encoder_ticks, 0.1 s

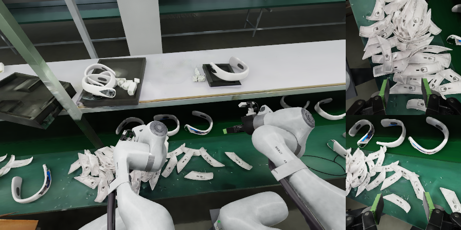R joints 10 -61 -27 -161 6 128 -23, 362 -300 387, 47 40 -79, 28 -91 -30, 68. L joints 22 -59 -50 -156 -16 114 -77, 319 196 297, 17 43 -89, 95 -32 3, 58. Camera -81 21 1073, 64 -4 -76, -10 -99 -3
2159,1354,1739,220,2112,3501,1782,68,2298,1377,1481,270,1870,3348,1174,58

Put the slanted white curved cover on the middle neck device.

2230,1369,1654,226,2155,3517,1703,68,2395,1427,1345,335,1786,3311,933,58
